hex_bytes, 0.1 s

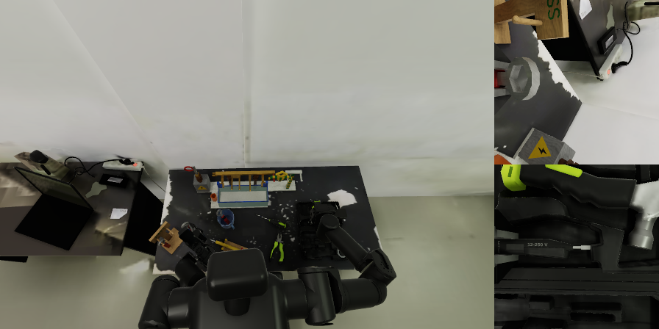R 363 1273 309, 0 100 -1, 2 -1 -100, 16. L -282 1112 243, -53 53 66, 73 -10 67, 19. Camera 1300, 0 89 47, 100 0 0

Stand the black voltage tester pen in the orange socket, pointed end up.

800800800800800800FFF77B7508608A68217FDFFF
